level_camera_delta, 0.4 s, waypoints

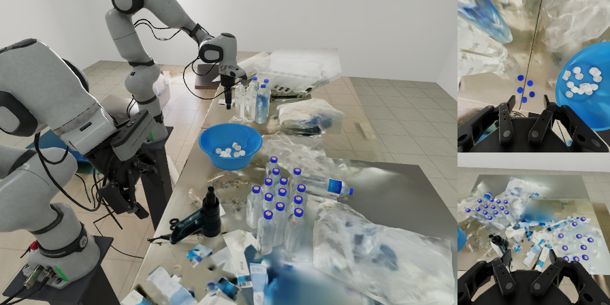R -159 419 398, 48 88 -7, -13 -1 -99, 90. L -5 643 1301, 0 100 -1, 8 -1 -100, 70. Camera 816, 0 59 81, 100 0 0

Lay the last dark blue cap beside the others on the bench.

L499493506502500499501
